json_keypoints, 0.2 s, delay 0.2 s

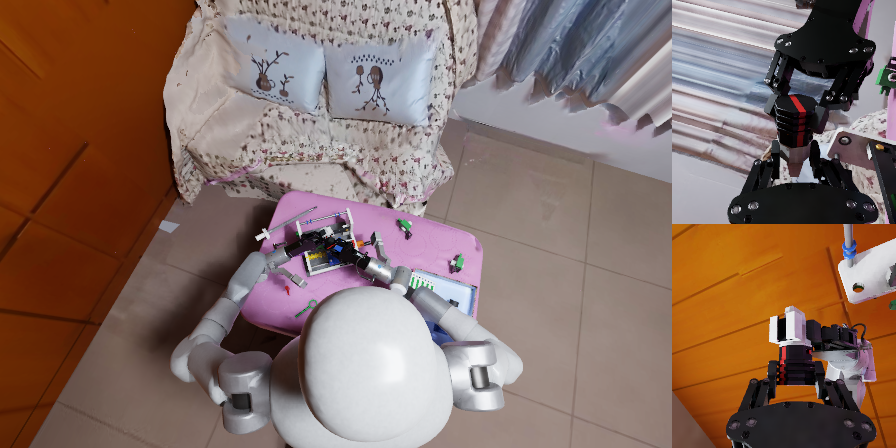R 394 38 222, 51 85 14, -28 31 -91, 35. L 431 65 212, 32 -92 21, -12 -26 -96, 28. Camera 46 33 1262, 37 -1 -93, -7 -100 -2
{"right": {"points": [332.4, -63.2, 205.5, 401.6, 29.9, 246.7, 386.3, 47.1, 196.7]}, "left": {"points": [392.8, 176.0, 187.4, 428.4, 58.9, 189.4, 434.1, 71.2, 235.2]}}

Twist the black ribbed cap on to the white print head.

{"right": {"points": [326.2, -54.0, 187.2, 397.6, 33.7, 228.5, 391.3, 44.1, 212.6]}, "left": {"points": [392.8, 175.8, 187.5, 429.8, 62.3, 202.8, 432.2, 67.4, 222.0]}}
